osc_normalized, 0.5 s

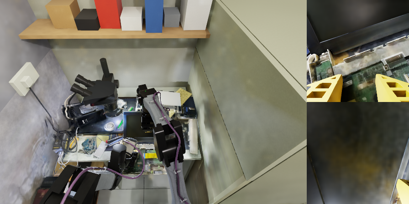R 465 -25 93, 15 -1 -99, -99 -1 -15, 93. L 321 64 32, 77 -26 -59, -36 -93 -5, 37. Camera -59 -42 830, 67 -1 -74, -1 -100 0

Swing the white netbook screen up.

[-0.297, -0.001, 0.212, -0.001, 0.005, -0.003, -1.00, -0.002, 0.004, -0.013, 0.004, 0.005, 0.004, 0.22]
